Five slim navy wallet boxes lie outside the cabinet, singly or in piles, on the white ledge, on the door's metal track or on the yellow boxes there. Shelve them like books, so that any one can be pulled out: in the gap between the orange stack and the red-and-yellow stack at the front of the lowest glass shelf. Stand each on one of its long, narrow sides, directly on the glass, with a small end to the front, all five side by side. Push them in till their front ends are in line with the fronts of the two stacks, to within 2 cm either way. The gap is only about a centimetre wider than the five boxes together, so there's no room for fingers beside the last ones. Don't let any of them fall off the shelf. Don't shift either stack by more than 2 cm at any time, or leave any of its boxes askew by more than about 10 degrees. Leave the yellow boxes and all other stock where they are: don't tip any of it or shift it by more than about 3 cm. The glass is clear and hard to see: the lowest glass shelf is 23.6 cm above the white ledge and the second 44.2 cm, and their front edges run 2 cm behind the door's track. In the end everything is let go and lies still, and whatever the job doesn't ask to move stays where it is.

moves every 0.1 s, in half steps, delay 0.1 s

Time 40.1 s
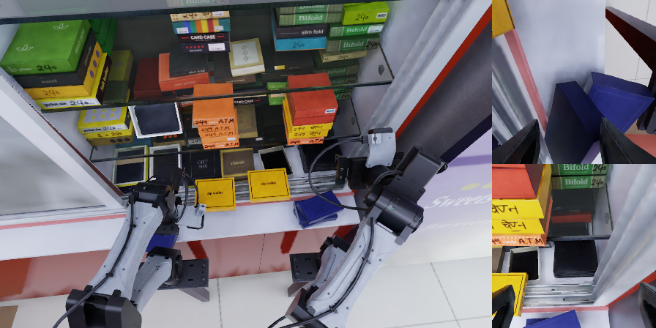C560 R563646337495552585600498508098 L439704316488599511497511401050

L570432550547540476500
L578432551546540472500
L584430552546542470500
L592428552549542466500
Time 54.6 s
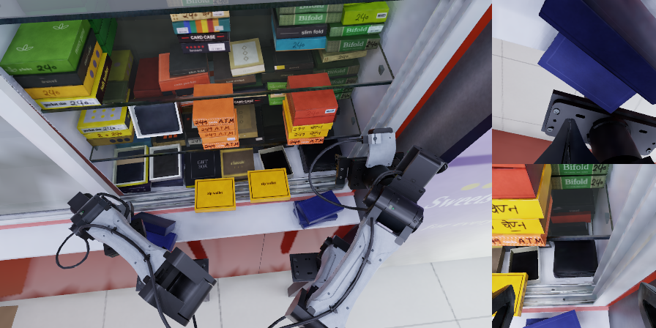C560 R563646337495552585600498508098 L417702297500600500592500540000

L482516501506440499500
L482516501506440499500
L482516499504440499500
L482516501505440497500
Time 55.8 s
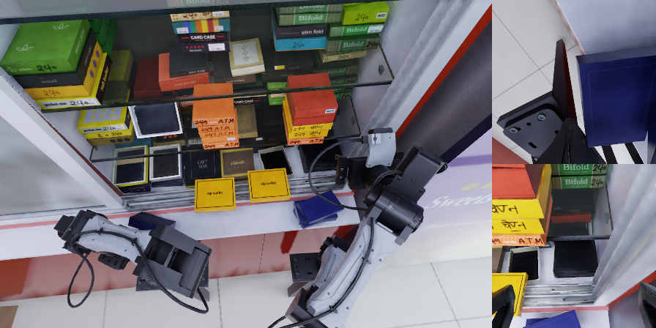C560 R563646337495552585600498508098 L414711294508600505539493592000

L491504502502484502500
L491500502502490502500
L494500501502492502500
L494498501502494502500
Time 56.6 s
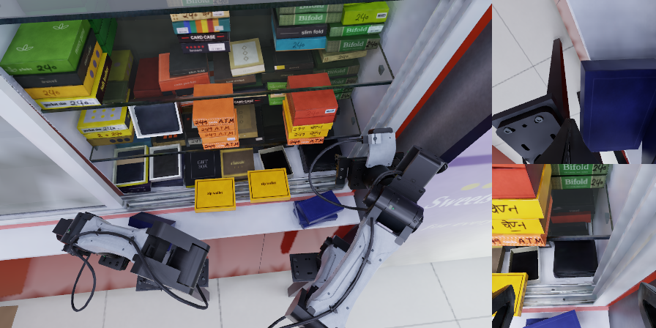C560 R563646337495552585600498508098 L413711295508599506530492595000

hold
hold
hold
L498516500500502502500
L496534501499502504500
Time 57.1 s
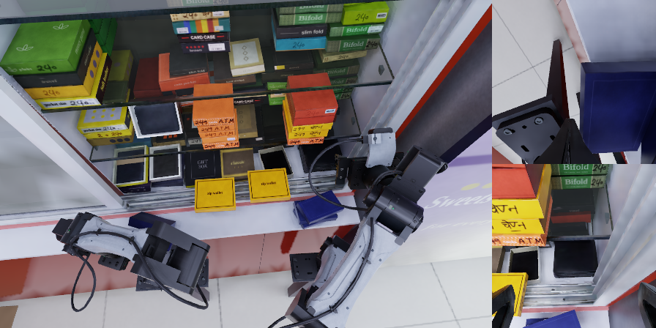C560 R563646337495552585600498508098 L413711295508599506530492595000

L498548502
L498550502
L497540506500500502500
L501530508
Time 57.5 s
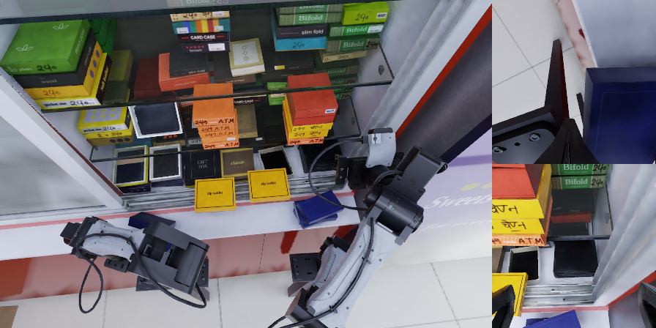C560 R563646337495552585600498508098 L414719294508599506529492595000

L504518513
L509512516
L511506516
L511502516
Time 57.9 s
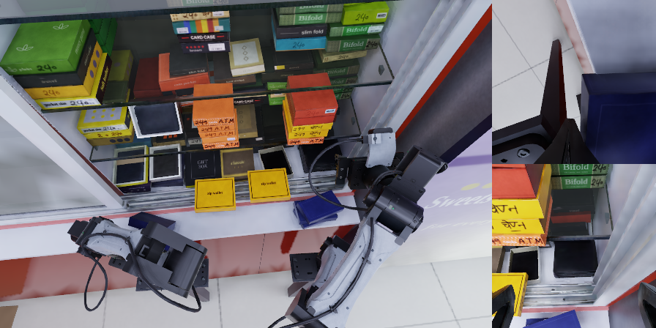C560 R563646337495552585600498508098 L415722296508600506530492595000

L511500516
L512500514
L512500512
L510502510
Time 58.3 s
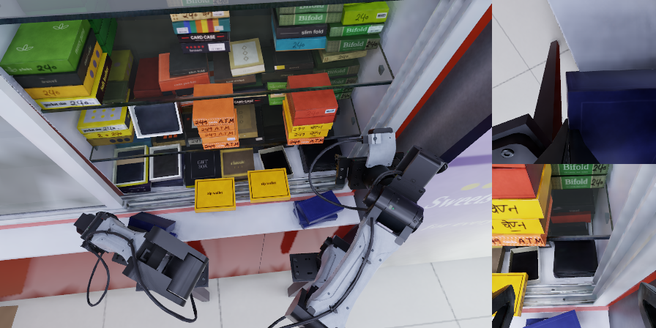C560 R563646337495552585600498508098 L416722298507600506530492595000

L509502508
L507502505
L507498495498504498500
L507494485497506495500
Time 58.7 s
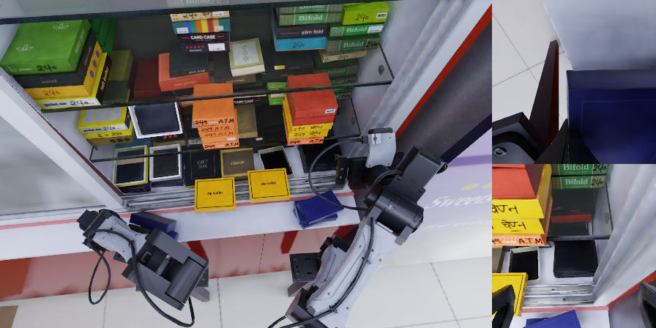C560 R563646337495552585600498508098 L417722299507600506529492595000

L508478479497506493500
L509462475497506493500
L505438483499506496500
L502422490498506500500
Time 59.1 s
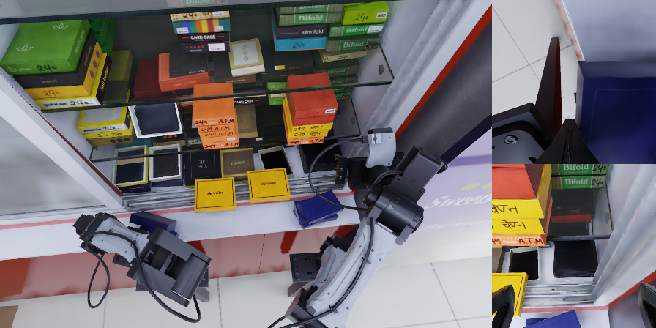C560 R563646337495552585600498508098 L418720297509599505527493596000

L503418496490500508500
L505420497481492515500
L509426504480490523500
L509430508480486529500
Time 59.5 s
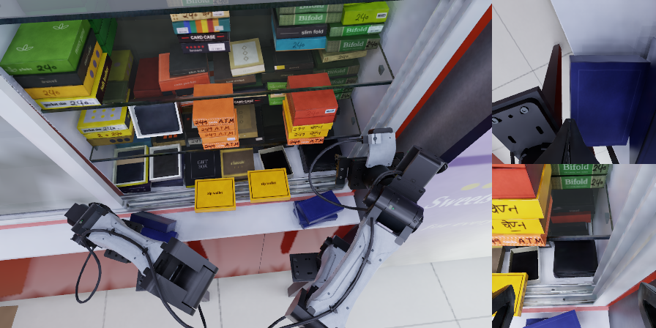C560 R563646337495552585600498508098 L416707299501600505529495596000

L510438512486484532540
L509442516492482533540
L511454520496480532540
L510460524498480532521
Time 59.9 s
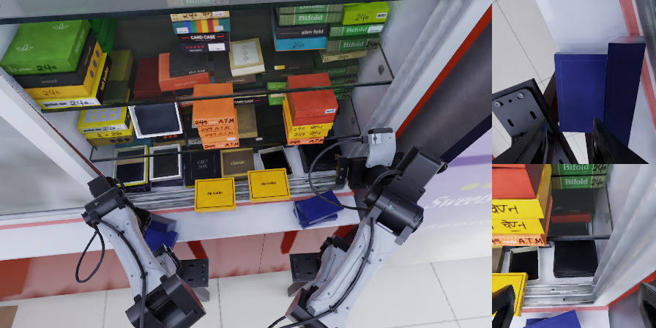C560 R563646337495552585600498508098 L419699304489599502531502595038

L513472527502482531513
L515480531504482531500
L519490532506484534500
L520494534508486534500
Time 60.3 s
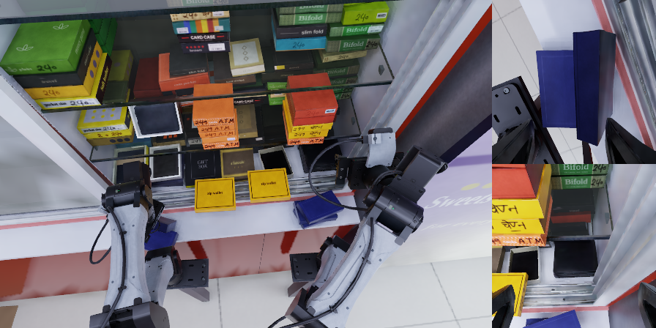C560 R563646337495552585600498508098 L425695310476597504531503595059

L521498532512486537500
L515500529516486535500
L508500524517486532500
L503502517515490529500
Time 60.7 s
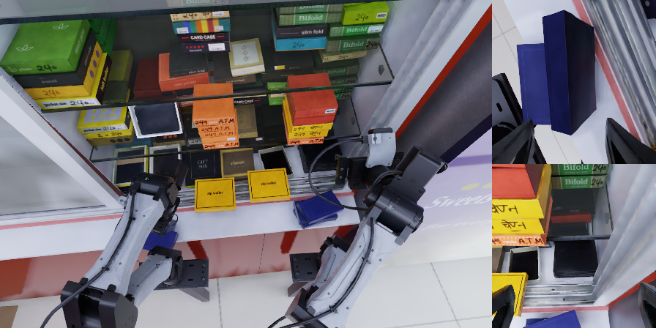C560 R563646337495552585600498508098 L432696315465593507532505595059

L502502513514494525500
L502500511512500525500
L501498508511502520500
L499498508509502520500
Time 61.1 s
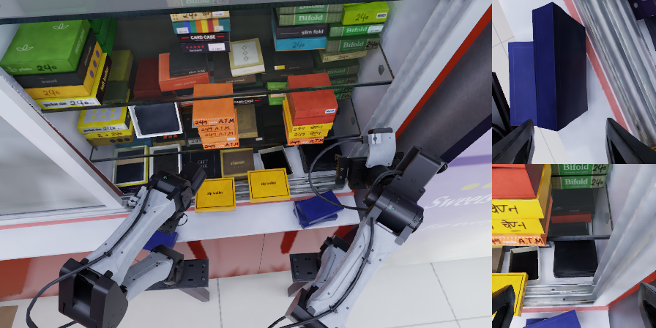C560 R563646337495552585600498508098 L435698317457590511530502595059

L499500508509504520500
L499500508506504521500
L497498508507504520500
L493496507505502515500
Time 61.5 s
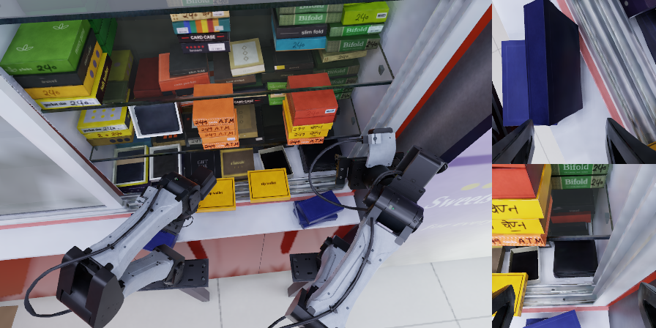C560 R563646337495552585600498508098 L437699317454588514532501595059

L489494504504502513500
L487494502502502513500
L486494501502504513500
L486494501502504513500
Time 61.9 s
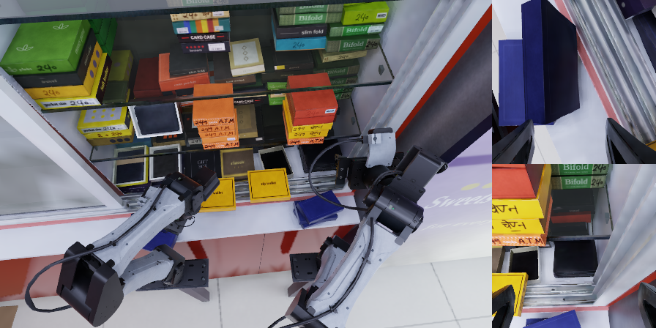C560 R563646337495552585600498508098 L438699318453587516531500595059

L487494502500504512500
L490494500500504510500
L492496499499502508500
L492496497
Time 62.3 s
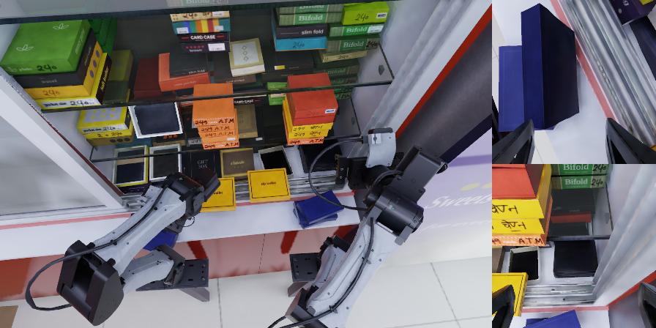C560 R563646337495552585600498508098 L437699319450585517533500595059

L495498495
L497498495
L499500496
hold
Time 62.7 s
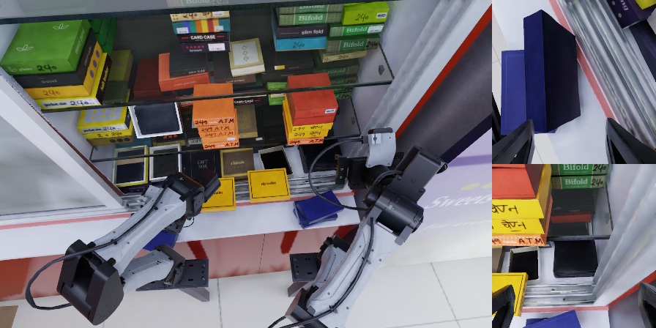C560 R563646337495552585600498508098 L436698318448584517533501594059

hold
hold
hold
L491512492499494504500
L483522483497488508500
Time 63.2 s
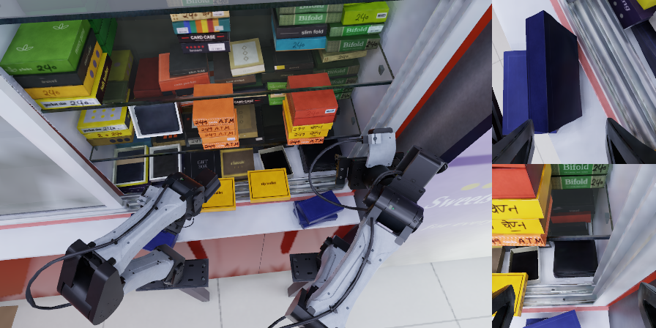C560 R563646337495552585600498508098 L436698318448584517533501595059

L476534477496490513500
L475536479495492515500
L482538489499496514500
L490538500504500511500
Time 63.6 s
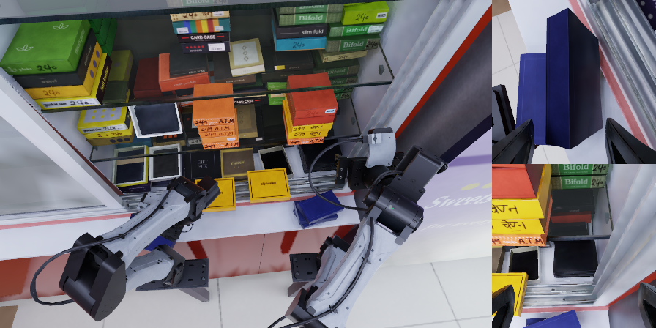C560 R563646337495552585600498508098 L432703313441580509528509596059

L497540508507500507500
L499540514509500504500
L505538519512500500500
L506536521513500498500
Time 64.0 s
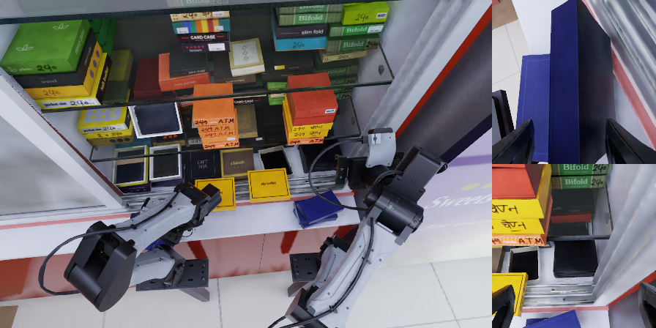C560 R563646337495552585600498508098 L430709312436576509528512595059

L509528526513500496500
L513522531513500494500
L512514533515500495492
L512510533515502495492
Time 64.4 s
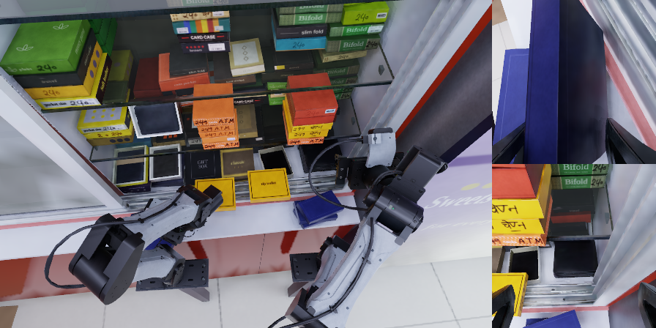C560 R563646337495552585600498508098 L431713314436576511528509596059

L509506530513500496483
L505504527511500498488
L504502521509500498482
L503500519507500497482
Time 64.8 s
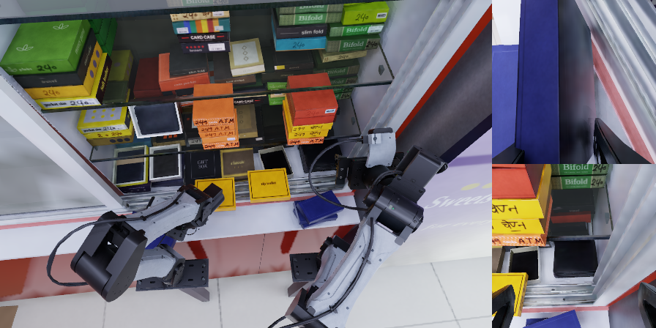C560 R563646337495552585600498508098 L432714318437576515528504596038

L503500515505500497482
L502498513504500499482
L504500513504502499482
L504500513504502499491
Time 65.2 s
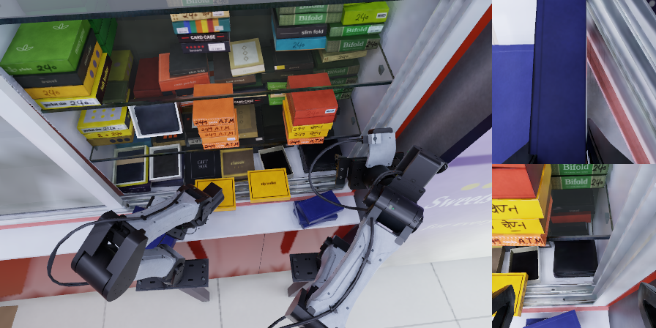C560 R563646337495552585600498508098 L432714318437576516528503596026

L504498511504502499491
L504498511502502498491
L503488505
L500478500498500500490
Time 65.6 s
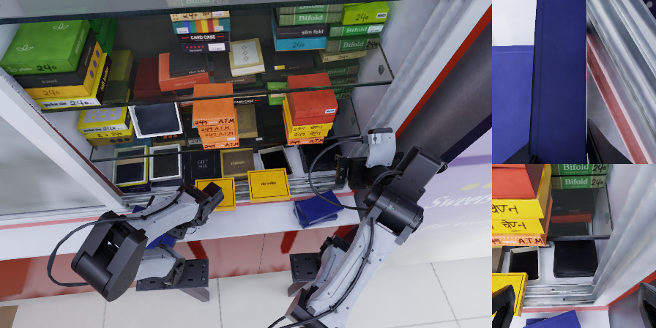C560 R563646337495552585600498508098 L432714319437576516528502596026

L503462496
L503446492
L509434494500500502490
L511426494504500501490
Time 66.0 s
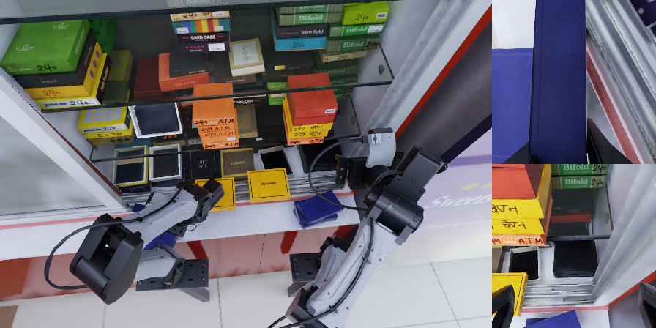C560 R563646337495552585600498508098 L433711319438577516528503596026

L507446493
L499464492
L492482488
L489488484497498508490
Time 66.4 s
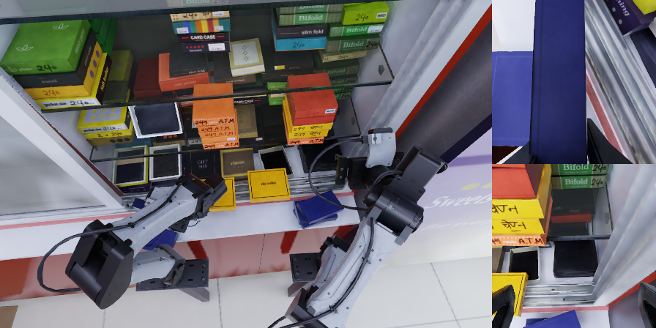C560 R563646337495552585600498508098 L436703321440578518528499596026

L490488486497500506490
L492488486497500506490
L492490490
L495492493
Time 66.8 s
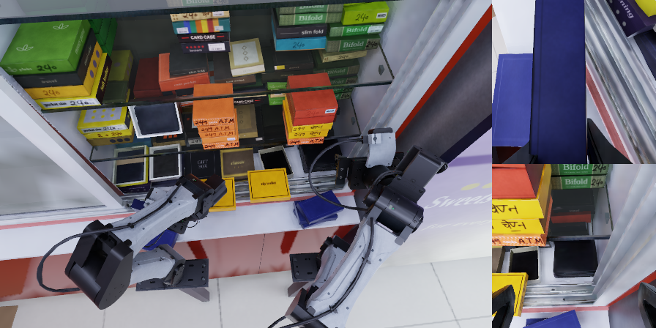C560 R563646337495552585600498508098 L435702319439577517528501596026

L496494497
hold
hold
hold
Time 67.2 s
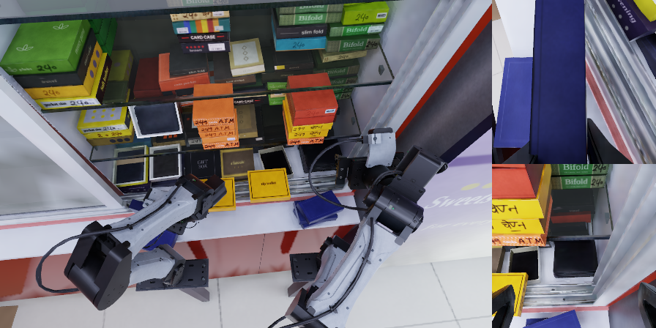C560 R563646337495552585600498508098 L434701319438577517528502596026

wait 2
L511482496491512502490
L520462491485526503490
L536446494481538503490
L542442491479546502490
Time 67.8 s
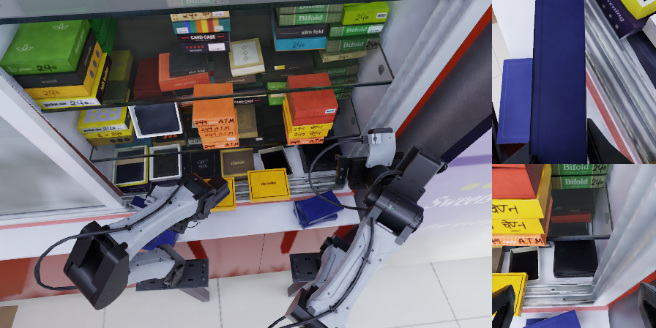C560 R563646337495552585600498508098 L437698319439577521535502594026

L552444491480550500490
L560446493480552496490
L568446494483550493490
L576446498487550492490
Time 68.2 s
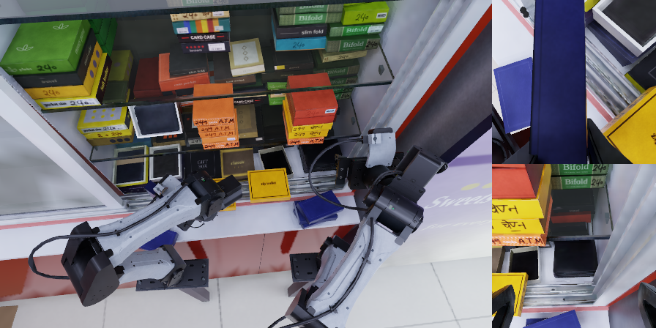C560 R563646337495552585600498508098 L447687321448578534559504581026

L584446497490552490490
L588446498491552492490
L592448497493552495490
L594448495495552495490
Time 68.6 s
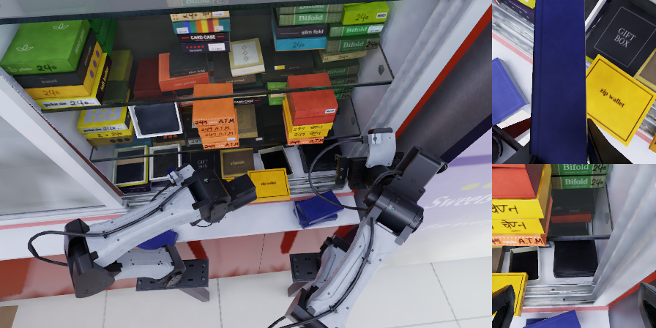C560 R563646337495552585600498508098 L462676323466581547578497562026

L597448493498554498490
L596446495500552498490
L596448497506550503490
L595448501509548504490
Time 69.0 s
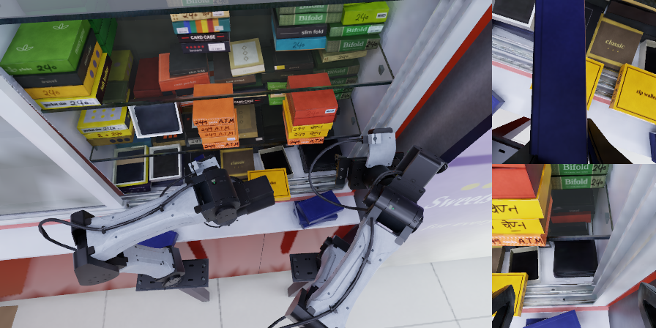C560 R563646337495552585600498508098 L478665322484581556592492539026

L590448508515546509490
L587448514520542512490
L568460519520532514490
L549476519518524513490
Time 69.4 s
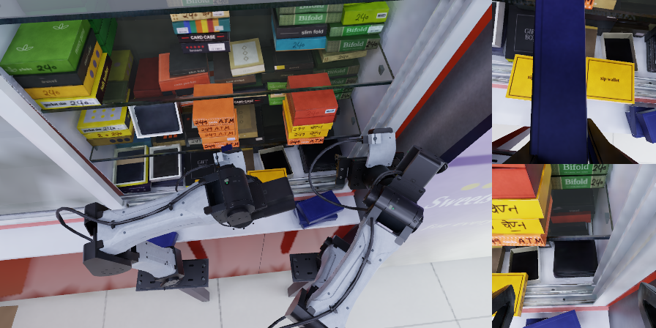C560 R563646337495552585600498508098 L491657322495577563598492518026

L533486520514516513490
L529488518513512508490
L532488516511510506490
L534490516509510506490
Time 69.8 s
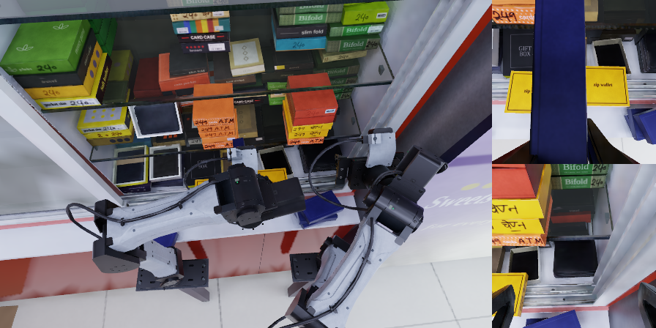C560 R563646337495552585600498508098 L494654324495574567599498510026

L534492516509508506490
L528494513508508503490
L523498510506506501490
L519500508506504501490
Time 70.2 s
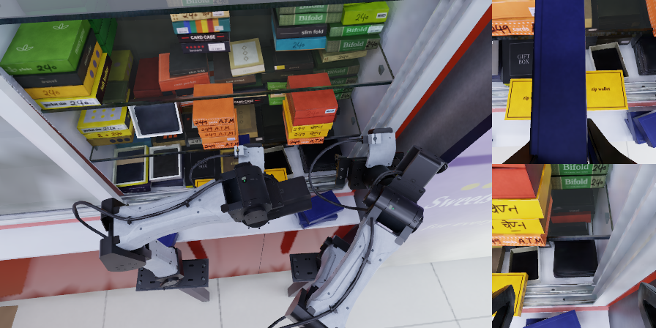C560 R563646337495552585600498508098 L496653325494571570600501507026

L519500506
L519500506
L519502506
L517500505
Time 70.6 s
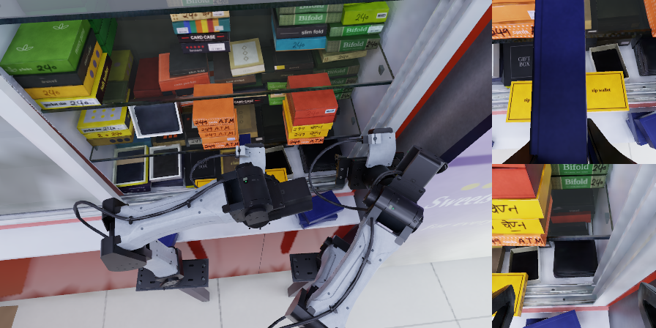C560 R563646337495552585600498508098 L496652326494570571600503506026

L515500505
L512498502
L506498501
hold
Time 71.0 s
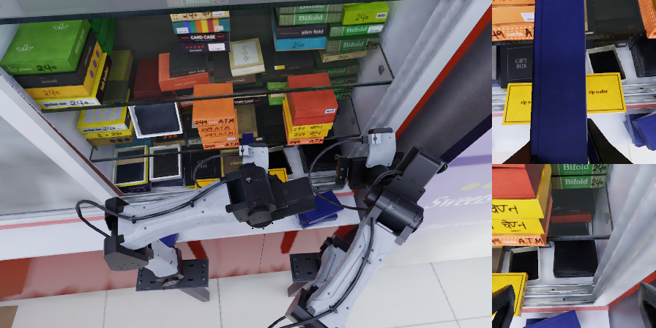C560 R563646337495552585600498508098 L498653326494570572600502506026

hold
hold
hold
L504496513496502497490
L507492526495504495490
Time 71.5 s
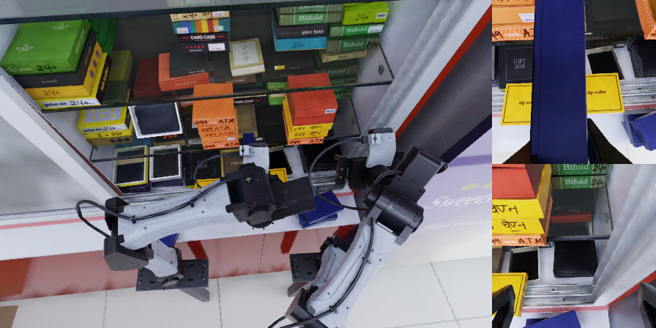C560 R563646337495552585600498508098 L499652326495569572600501506026

L507492548491504496490
L504496566486504497490
L502502578482506497490
L504506580482508499490
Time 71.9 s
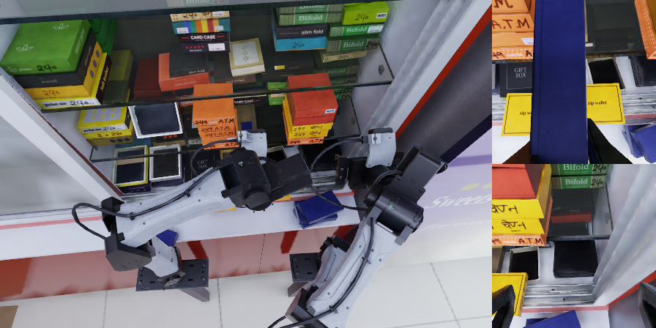C560 R563646337495552585600498508098 L497650335494570571600501507026

L511508553484512497490
L512510545485512495490
L508514544485510495490
L501514549487506494490
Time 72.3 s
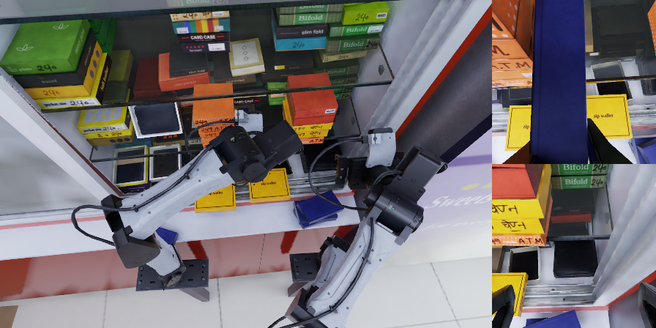C560 R563646337495552585600498508098 L495651345493574567600504506026

L497518548489504494490
L501518529489506492490
L501518516491506492490
L501520508491504494490
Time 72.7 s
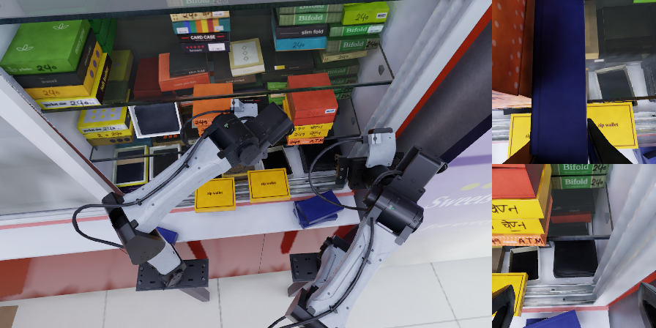C560 R563646337495552585600498508098 L493652352493577564600504506026

L498522502493502495490
L498518500495502495508
L498512498495502495500
L498506498495500493516
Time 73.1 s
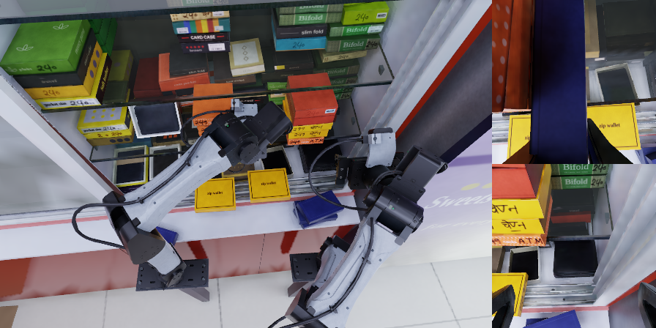C560 R563646337495552585600498508098 L493654353493578563600505505026

L498502498495500493515
L498502498495500493510
L501502496495500493500
L502504488503500492500
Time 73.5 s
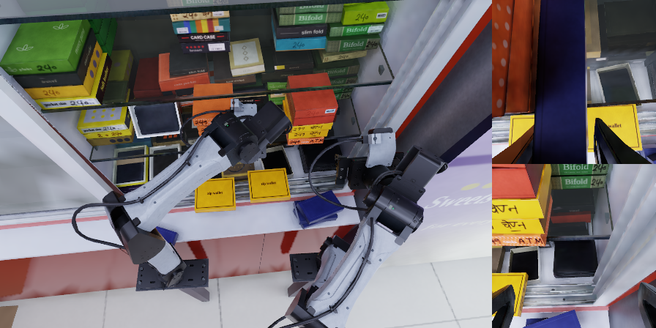C560 R563646337495552585600498508098 L493654353493578562600505505041

L504504480511498494500
L505504464523498496500
L506500456533496498500
L506498458541494499500
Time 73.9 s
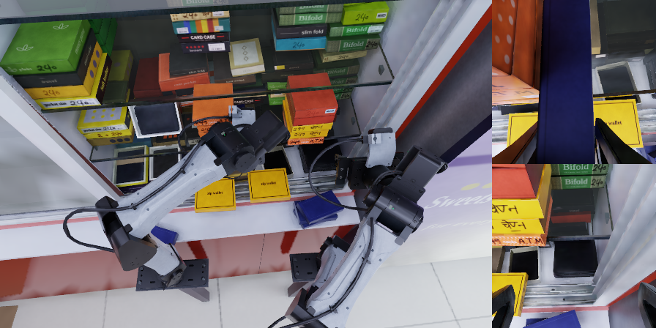C560 R563646337495552585600498508098 L492656349495575566600504504041

L503492470545492498500
L501488484542492495491
L501486494536492494491
L501484504525494495482
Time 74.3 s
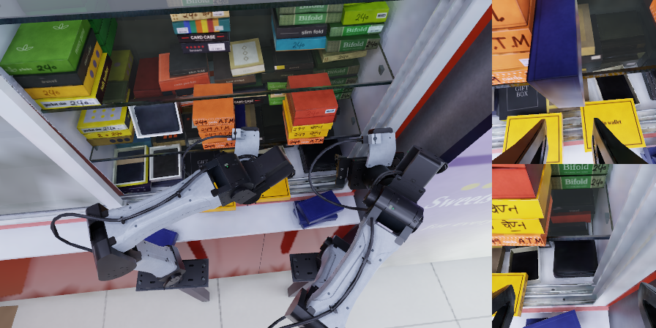C560 R563646337495552585600498508098 L494657343496564577600504502038

L504484509518496493482
L505488517513496496482
L504494523509498498488
L502498533506500501494
